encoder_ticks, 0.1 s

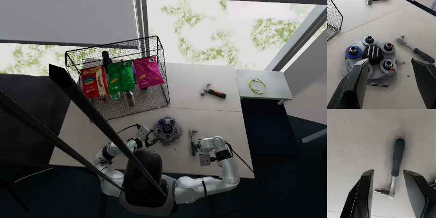R joints -51 -85 39 -5 -24 -78 68, 223 -239 86, 14 -4 -99, -16 99 -6, 35. L joints -41 42 -13 -46 -108 59 52, 257 6 172, 63 -67 -39, -68 -72 16, 49. Camera -42 -44 986, 48 2 -88, 9 -100 2
1467,1077,2491,1992,1780,1164,2824,35,1583,2527,1905,1526,819,2723,2634,49

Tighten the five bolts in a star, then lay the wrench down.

done
